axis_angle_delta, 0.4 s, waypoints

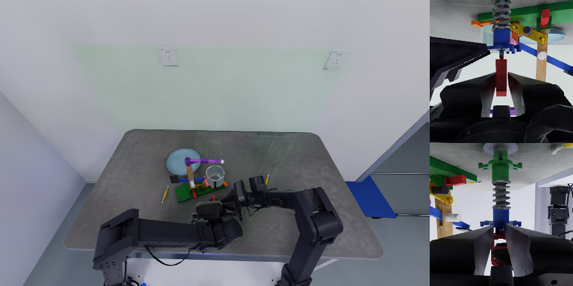R 279 -58 108, -8 97 -25, -100 -8 1, 14. L 276 -29 147, 95 7 -32, -7 100 -1, 14. Camera -75 -39 849, 70 1 -71, 2 -100 0

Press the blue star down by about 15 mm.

right position: 0.0 0.0 -0.3; rotation: -0.90 -0.03 -0.43 0.8; gripper: 0.0
left position: -0.1 -0.1 -0.3; rotation: 0.22 0.78 -0.59 0.5; gripper: 0.0
